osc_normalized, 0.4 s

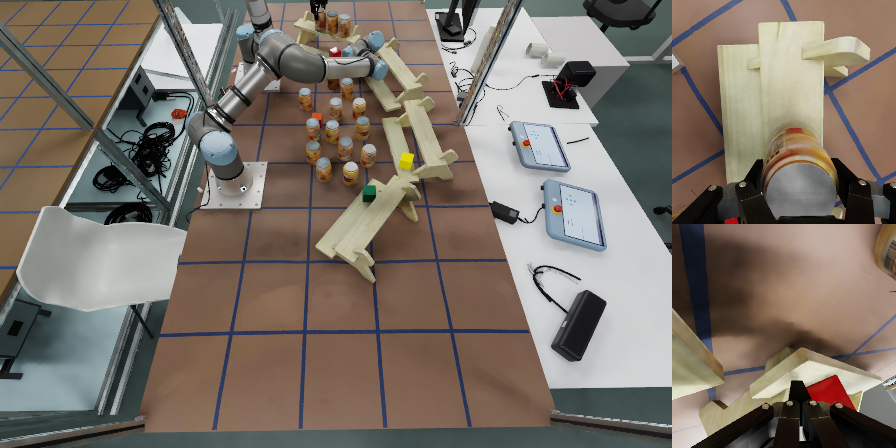R 477 424 61, -43 61 -67, -90 -31 29, 0. L 338 614 190, -1 0 -100, 50 87 0, 65. Camera 428 -1130 1005, -1 49 -87, 100 0 -1

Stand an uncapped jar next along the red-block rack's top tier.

[0.000, 0.000, 0.000, 0.000, 0.000, 0.000, 0.99, 0.002, 0.003, -0.017, 0.000, 0.000, 0.000, 0.45]
